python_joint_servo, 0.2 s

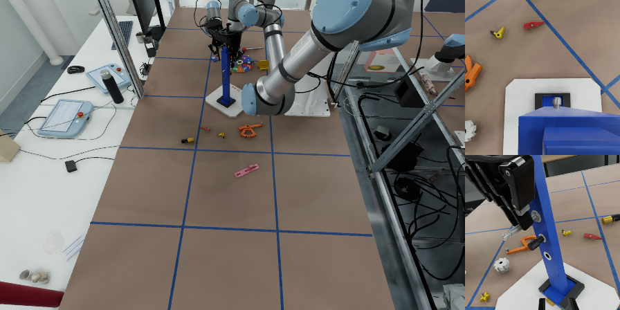R joints 49 -51 61 14 148 25, 491 -118 203, -20 83 -52, 97 10 -22, 26. L joints -30 -153 -96 -57 -101 -119, 434 5 248, 10 16 -98, 79 -61 -2, 22. Camera 383 1114 1006, 2 -57 -82, -100 -4 0
right.servo_j([0.850, -0.891, 1.065, 0.243, 2.586, 0.440])
right.gripper.move(0.026)
left.servo_j([-0.526, -2.666, -1.675, -0.988, -1.764, -2.069])
left.gripper.move(0.022)

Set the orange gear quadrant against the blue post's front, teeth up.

left.servo_j([-0.536, -2.712, -1.701, -0.921, -1.771, -2.062])
left.gripper.move(0.023)
